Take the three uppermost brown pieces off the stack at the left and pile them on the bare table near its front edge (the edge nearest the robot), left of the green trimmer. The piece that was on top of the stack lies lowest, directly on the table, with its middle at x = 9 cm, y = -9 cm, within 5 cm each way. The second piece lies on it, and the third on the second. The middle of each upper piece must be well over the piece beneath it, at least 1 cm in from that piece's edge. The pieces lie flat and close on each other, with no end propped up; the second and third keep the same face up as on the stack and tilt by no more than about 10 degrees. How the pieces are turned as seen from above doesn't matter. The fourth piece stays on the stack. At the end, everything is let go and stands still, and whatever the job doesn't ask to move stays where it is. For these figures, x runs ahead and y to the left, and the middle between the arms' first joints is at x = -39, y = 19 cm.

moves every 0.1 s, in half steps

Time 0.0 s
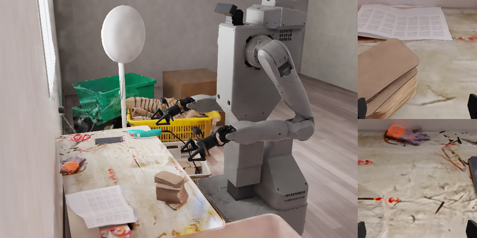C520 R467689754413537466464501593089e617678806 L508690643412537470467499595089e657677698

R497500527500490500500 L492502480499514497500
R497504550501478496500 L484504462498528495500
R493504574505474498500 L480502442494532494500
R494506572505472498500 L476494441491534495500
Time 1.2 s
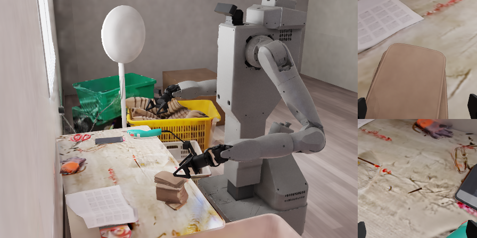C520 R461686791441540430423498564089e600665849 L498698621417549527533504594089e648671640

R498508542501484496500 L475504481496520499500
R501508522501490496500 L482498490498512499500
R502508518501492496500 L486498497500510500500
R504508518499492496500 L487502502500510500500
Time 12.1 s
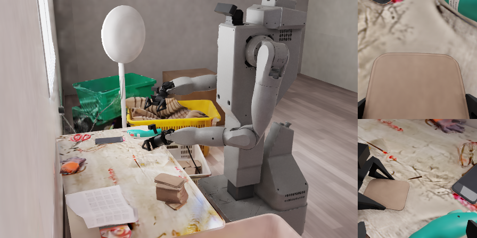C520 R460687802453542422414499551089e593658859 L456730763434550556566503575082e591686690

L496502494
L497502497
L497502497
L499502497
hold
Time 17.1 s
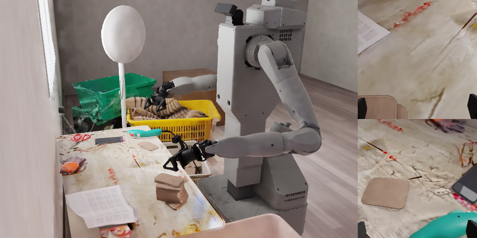C520 R460687802453542422414499551089e593658859 L490697637422550539546504588089e640667629

L520504443502496501500
L516506467
L511506470501498498500
L508504471
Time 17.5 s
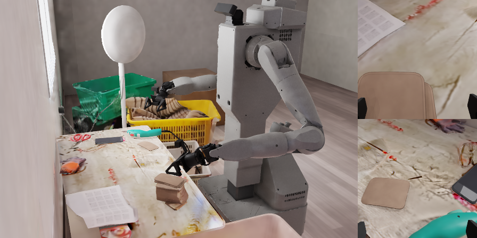C520 R460687802453542422414499551089e593658859 L492698628422551536544504590089e642665627

L511506470502498501500
L509504475
L502506488
L498510493
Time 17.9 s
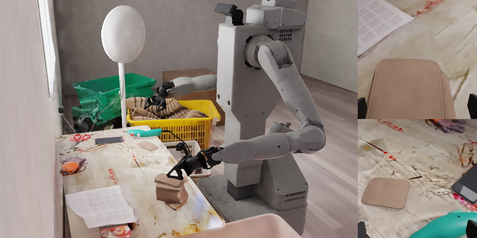C520 R460687802453542422414499551089e593658859 L493699622421550535542504591089e642664626

L496510494
L493506495
L491502495
L493502495
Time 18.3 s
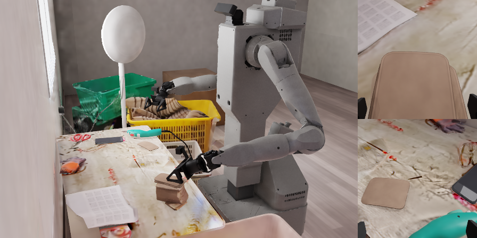C520 R460687802453542422414499551089e593658859 L493702619421551535542503591089e641665626

L495504496
L496502501
L496498505
L497494508
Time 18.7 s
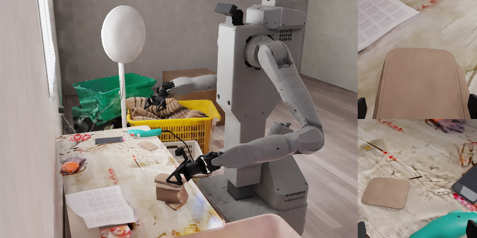C520 R460687802453542422414499551089e593658859 L492703618421551535542503591089e641665626

L497494508
L497494508
L497494508
L498496506
L499498504
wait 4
L494504504
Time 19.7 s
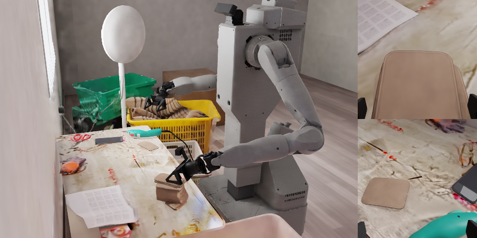C520 R460687802453542422414499551089e593658859 L492703619421550536543503590089e640665626

L491508507
L489508507
L493508502
L493512502
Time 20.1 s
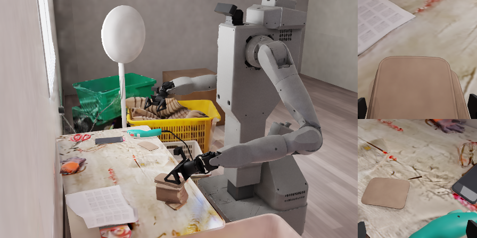C520 R460687802453542422414499551089e593658859 L491703621421550537544503590089e639665626

L490514503
L491514501
L494508500
L497504497
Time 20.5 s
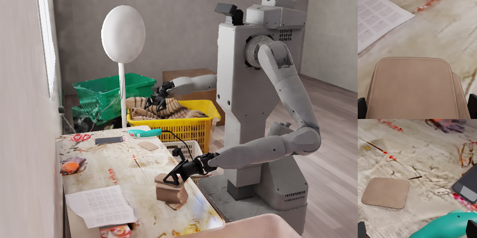C520 R460687802453542422414499551089e593658859 L489705621421550537544503590089e637666626

L499504496
L499504497
hold
hold
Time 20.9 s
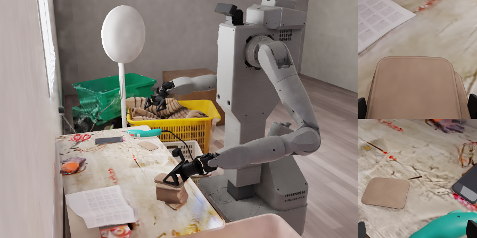C520 R460687802453542422414499551089e593658859 L489705621421550536543503590089e637666627

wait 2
L497506501
L493510502
L491512501
L493508502
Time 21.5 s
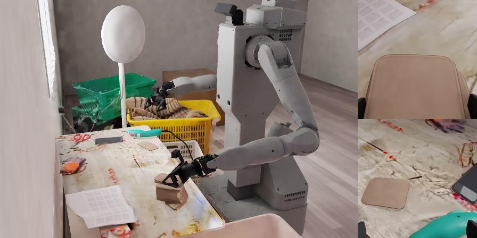C520 R460687802453542422414499551089e593658859 L488707621421550536543503590089e636667627

L496502501
hold
hold
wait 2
L500500500500502500485
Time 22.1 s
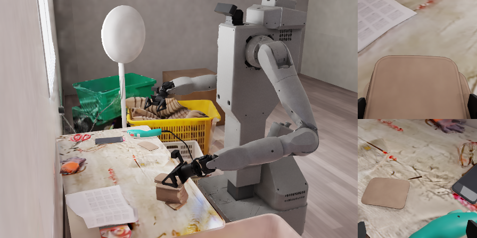C520 R460687802453542422414499551089e593658859 L488707621421550536543503590086e636667627

L500500500500502500485
L501500498500500500492
L502500501500500500493
L502500501500502500493
L502500501500502500493
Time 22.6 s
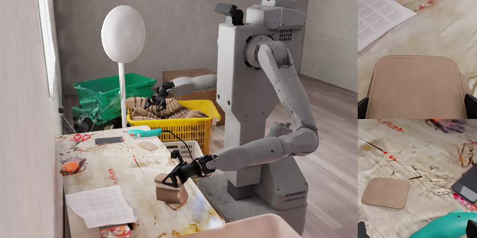C520 R460687802453542422414499551089e593658859 L488707621421550537544503590082e635667627

L500488500
L500478500
L498460506
L497444509
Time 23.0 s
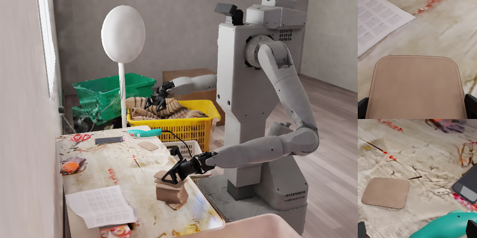C520 R460687802453542422414499551089e593658859 L487703622422550537544503590082e636667626

L497460508
L501484504
hold
L504504501
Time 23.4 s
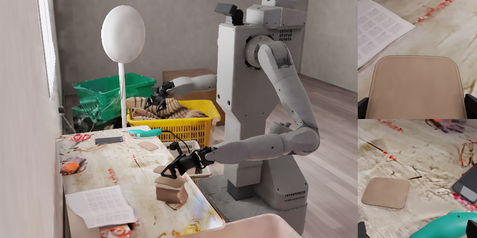C520 R460687802453542422414499551089e593658859 L487698623421550537544504590082e636666625

hold
hold
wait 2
L492498529
L486500557
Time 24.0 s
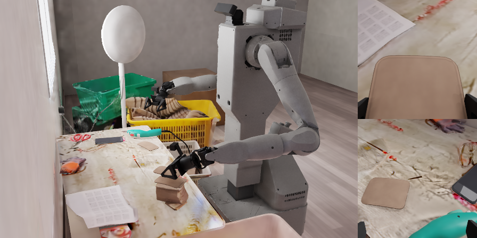C520 R460687802453542422414499551089e593658859 L487699625422551536543503590082e636666626

L481496578500504500490
L479494582501506503490
L476490572
L476490568499504504490
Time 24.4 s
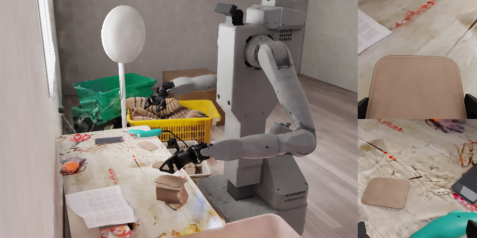C520 R460687802453542422414499551089e593658859 L484701640423551539546503589082e634670631

L477492570
L476494574499504502490
L476492574501504503490
L475492572501506503490
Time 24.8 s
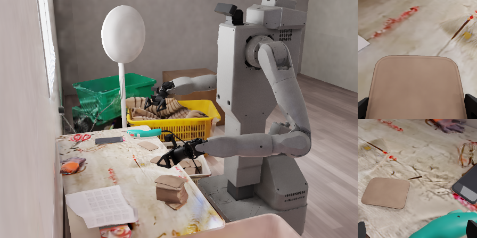C520 R460687802453542422414499551089e593658859 L481701655425551541549502587082e631673635

L475492570
L475494570499504502490
L476494574
L476494572501506503490
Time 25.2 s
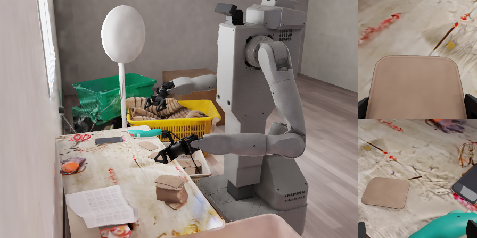C520 R460687802453542422414499551089e593658859 L477703669426551544552502586082e626677640

L475494572501506504490
L473496569
L475498570499502502490
L476500572500504500490
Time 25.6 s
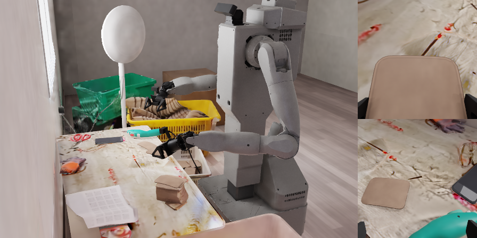C520 R460687802453542422414499551089e593658859 L474703684427551546555502584082e622680646

L475502570499504502490
L474500567501504503490
L475502570501504503490
L475504570499504502490
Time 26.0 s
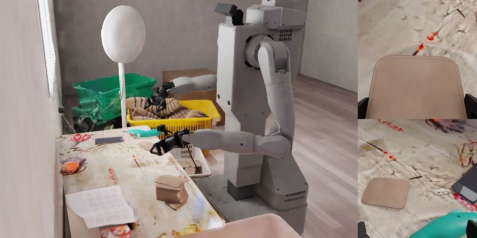C520 R460687802453542422414499551089e593658859 L471706697429551548557502582082e617682652

L475504570
L473502569499504502490
L475504570
L475504570501504503490e469512546
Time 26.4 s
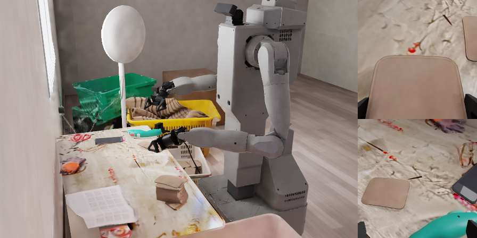C520 R460687802453542422414499551089e593658859 L467708711430551550559503580082e611684659

L475506570
L476508572501504503490
L476508574
L473506569499504502490
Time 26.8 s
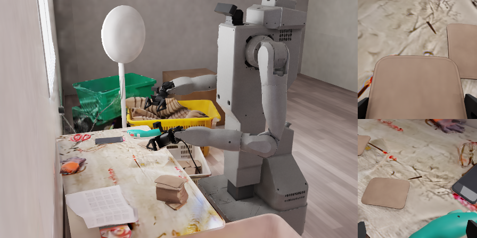C520 R460687802453542422414499551089e593658859 L465712725432551552562502579082e607686667

L473508569
L475508570
L475512570501502503490
L476514572501504503490
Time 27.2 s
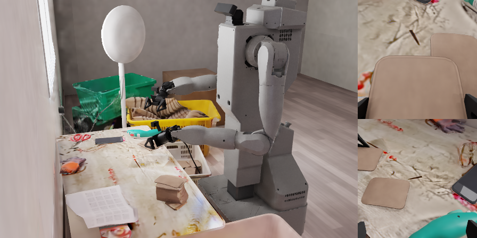C520 R460687802453542422414499551089e593658859 L461716739433551553563502578082e601687675

L475514570
L474514567499504502490
L478518569
L477518560
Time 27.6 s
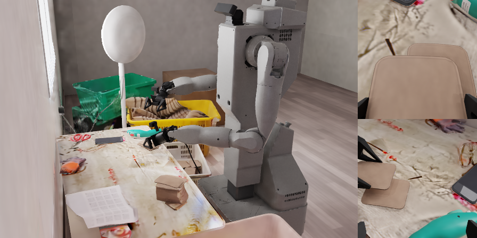C520 R460687802453542422414499551089e593658859 L458721751434551555565502576082e596687683

L482508540
L486508533501502503490
L486508529
L486514522499502502490
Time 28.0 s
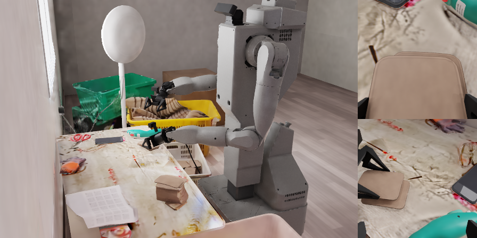C520 R460687802453542422414499551089e593658859 L457725757434551555565502576082e593686687

L488510521
L488502521
L490496516e482496496
L493500508e485496488
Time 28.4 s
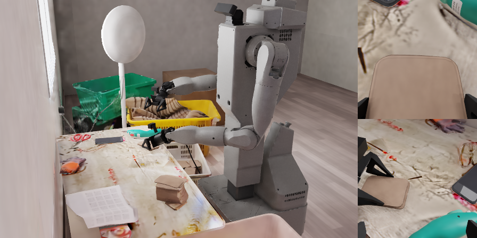C520 R460687802453542422414499551089e593658859 L456727761434551556565502576082e591686689

L491502501
L491512490
L493514491
L495506496
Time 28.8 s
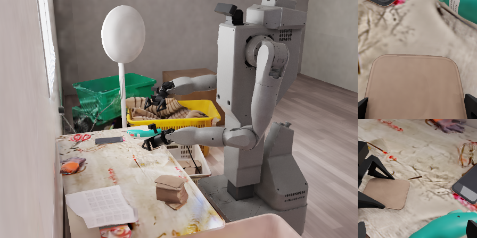C520 R460687802453542422414499551089e593658859 L456729762434550557566502575082e590686688

L494502498
L494502498e492498493
L494500498e492498493
L496500494
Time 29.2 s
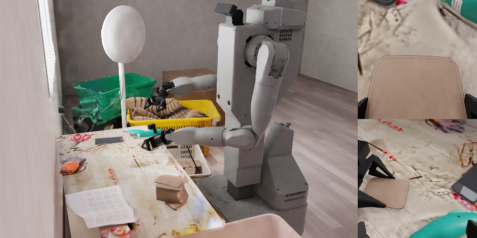C520 R460687802453542422414499551089e593658859 L455729762434550556566502575082e589685687

L496502494
hold
hold
hold
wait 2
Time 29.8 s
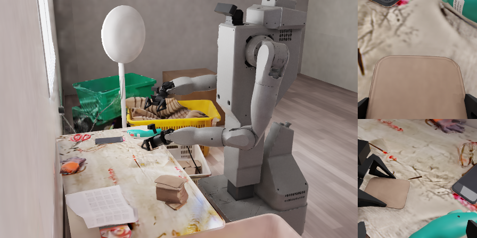C520 R460687802453542422414499551089e593658859 L455729762434550556566503575082e589685687

L501500498498502499514
L501500498498502499509
L501494498500500500508
L501488503
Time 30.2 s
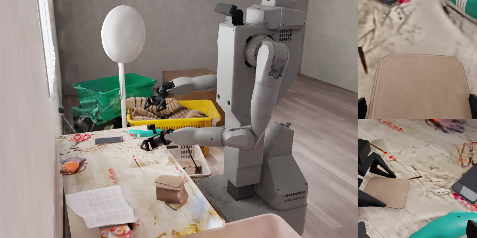C520 R460687802453542422414499551089e593658859 L455729761434551556566503575089e589685686

L505466491
L507440479501504503500
L513434464e512502449
L514446448e516500444
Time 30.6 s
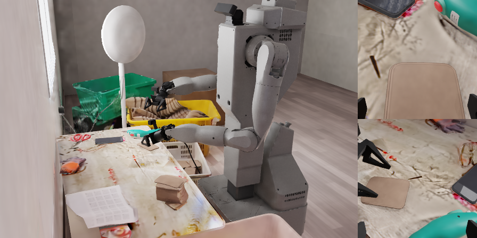C520 R460687802453542422414499551089e593658859 L457719756435550557567503574089e591686680

L518460438
L518462436
L520462439
L525470441
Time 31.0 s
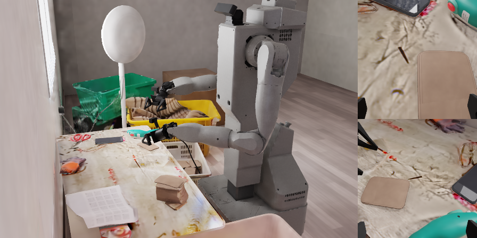C520 R460687802453542422414499551089e593658859 L459712743434550557567504574089e595685670

L526478439
L525480437
L525478435
L525480435500498500500
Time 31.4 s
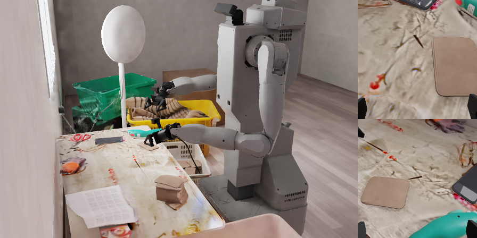C520 R460687802453542422414499551089e593658859 L463708730434550556567504575089e601684661

L527482437e537496468
L526484439
L527486442502498501500
L527486437
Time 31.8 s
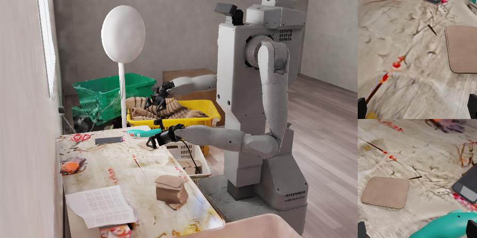C520 R460687802453542422414499551089e593658859 L467705718433550555565504576089e606683655

L527486435500498500500
L527486437500498500500
L525486437500496500500
L526488439
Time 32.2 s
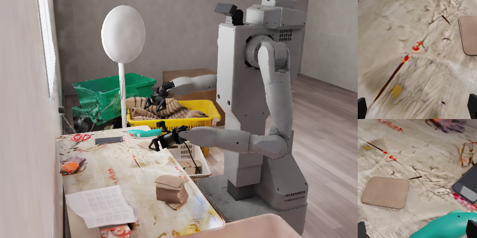C520 R460687802453542422414499551089e593658859 L471703704432551553563504578089e613681647

L528490440502498501500
L527490437502496501500
L527492437
L527492442500498500500
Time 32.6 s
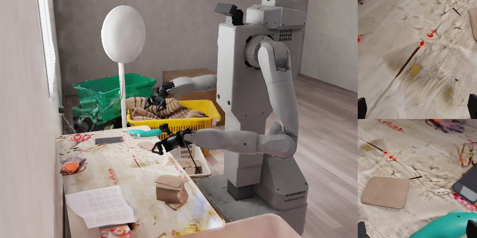C520 R460687802453542422414499551089e593658859 L475701690430550551561503579089e619678641

L524492438500496500500e537486479
L524492438500494500500
L527494442502496501500
L527494442502496501500
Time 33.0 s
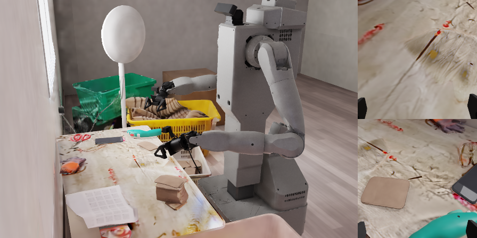C520 R460687802453542422414499551089e593658859 L479700674428550548557503582089e626674636

L526496439500496500500
L525494437500496500500
L525494441502496501500
L526496439502494501500
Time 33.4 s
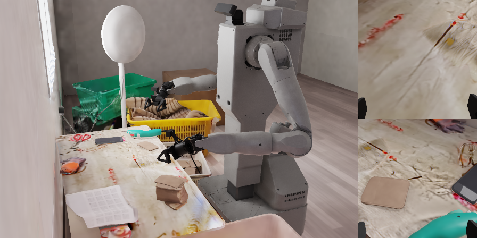C520 R460687802453542422414499551089e593658859 L483698660426550545553503585089e632671631

L525500441500494500500
L525502441
L524500438500496500500
L523502434500494500500
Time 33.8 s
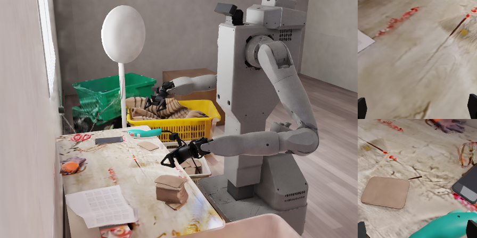C520 R460687802453542422414499551089e593658859 L487698647424550541549504587089e637667627

L525504437500494500500
L524506438500496500500
L522506438502496501500
L520506437502494501500e517490495
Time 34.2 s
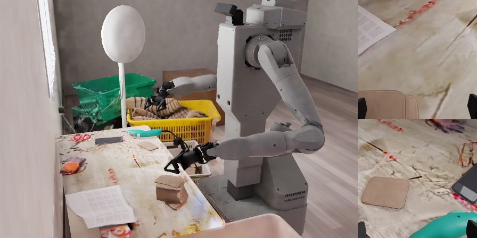C520 R460687802453542422414499551089e593658859 L491698633422549538546504589089e641664624

L513506462
L511510474
L509508474503500499500
L510508465
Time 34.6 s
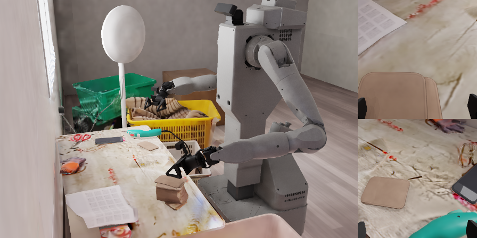C520 R460687802453542422414499551089e593658859 L493700625421550537544503590089e642662623

L507504473500498500500
L502506484
L499510491
L497510490
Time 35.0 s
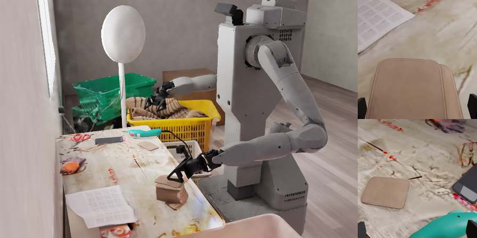C520 R460687802453542422414499551089e593658859 L494702620421550535543503590089e642662622

L494506494
L492504497
L493506495
L493506495
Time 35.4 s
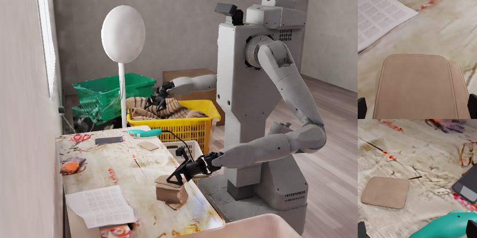C520 R460687802453542422414499551089e593658859 L493703618421550536543503590089e641662622

L494502498
L495498502
L498496506
L497496508
L497496508
L498498506
L499498504
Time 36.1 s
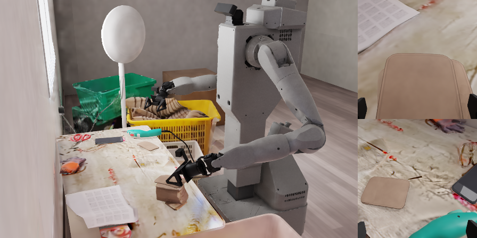C520 R460687802453542422414499551089e593658859 L492704617421550536543503590089e641662622

hold
hold
L494504504
L491508507
L488508509
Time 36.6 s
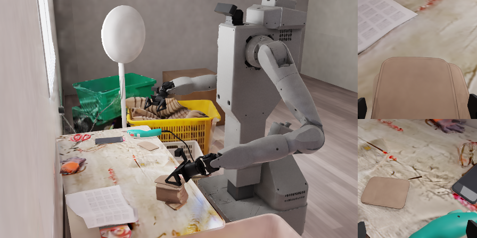C520 R460687802453542422414499551089e593658859 L491704619421549537544502590089e640663622

L492510504
L493510502
L492510499
L492510499
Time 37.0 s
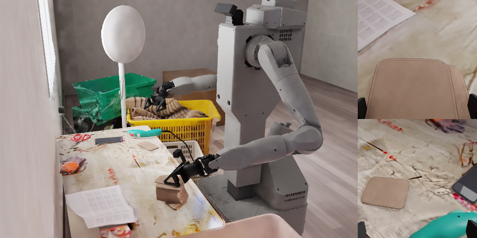C520 R460687802453542422414499551089e593658859 L490706620421549537544502590089e638664623

L494506498
L497502497
L499502496
L499502496
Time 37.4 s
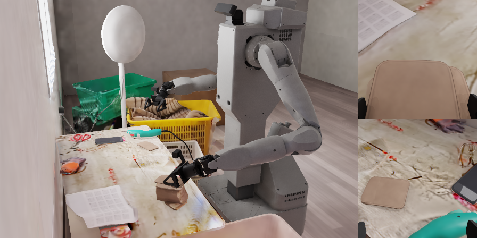C520 R460687802453542422414499551089e593658859 L489706620421549537544502590089e637664623

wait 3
L498504499
L495508496
L494510500
L492510504
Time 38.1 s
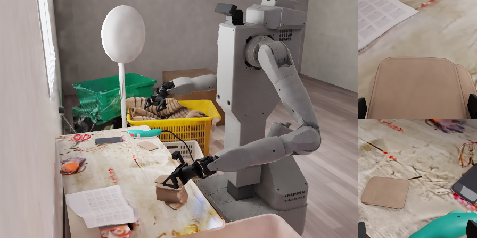C520 R460687802453542422414499551089e593658859 L489708620421550536543503590089e637665624

L494504504
hold
hold
hold
